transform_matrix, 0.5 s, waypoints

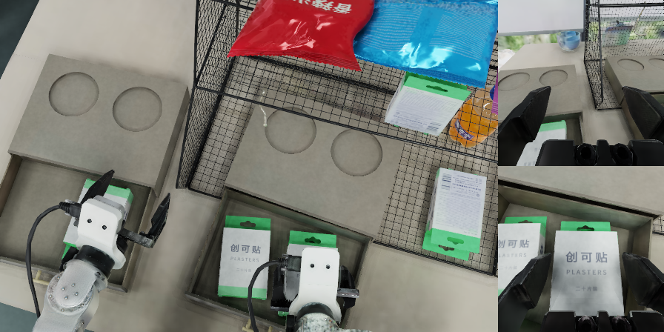R 263 -27 51, 70 12 -70, 17 -99 1, 81. L 292 231 140, 97 -13 -21, -13 -99 -1, 81. Camera 73 16 934, 34 9 -94, 26 -97 0
right matrix: 0.690 0.172 0.703 0.263 0.126 -0.985 0.118 -0.027 0.712 0.007 -0.702 0.051; gripper: 0.081
left matrix: 0.203 -0.132 0.970 0.292 -0.036 -0.991 -0.128 0.231 0.979 -0.009 -0.206 0.140; gripper: 0.081

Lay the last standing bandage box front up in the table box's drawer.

right matrix: 0.571 0.165 0.804 0.273 0.088 -0.986 0.139 -0.042 0.816 -0.009 -0.578 0.099; gripper: 0.082
left matrix: 0.203 -0.132 0.970 0.292 -0.035 -0.991 -0.128 0.231 0.979 -0.008 -0.206 0.140; gripper: 0.082
